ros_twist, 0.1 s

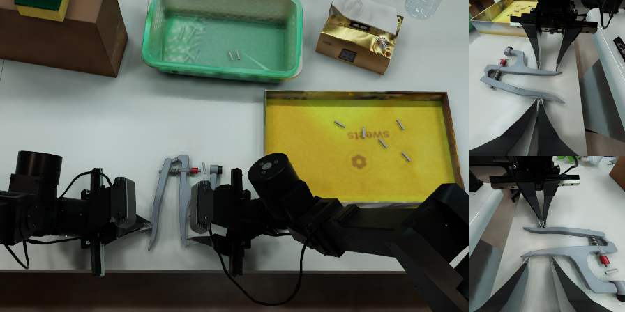R 233 48 11, 2 82 -57, 100 -3 0, 35. L 237 136 12, 8 -81 -58, -100 -10 -1, 0. Camera 3 3 850, 39 -2 -92, 0 -100 2

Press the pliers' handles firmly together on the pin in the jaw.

right_twist: {linear: {x: -0.022, y: 0.027, z: 0.013}, angular: {x: 0.09, y: -0.03, z: 0.09}}
right_gripper: {position: 0.035}
left_twist: {linear: {x: -0.014, y: -0.021, z: 0.018}, angular: {x: -0.13, y: 0.02, z: -0.06}}
left_gripper: {position: 0.000}
